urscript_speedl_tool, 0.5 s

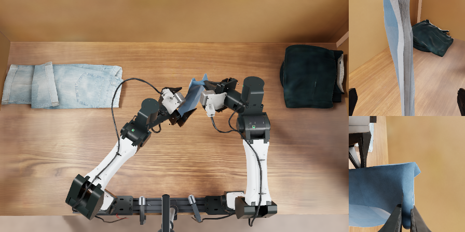R 119 957 378, -68 40 62, 11 -78 62, 9. L 59 1077 363, 80 26 53, 56 -2 -83, 93. Camera 1388, 1 96 27, 100 -1 0

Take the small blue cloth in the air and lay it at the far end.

speedl(in_tool([0.000, 0.000, 0.000, 0.00, 0.00, 0.00]), a=5) # right
rq_move(255) # right
speedl(in_tool([0.001, 0.000, 0.026, -0.01, 0.00, 0.01]), a=5) # left
rq_move(11) # left
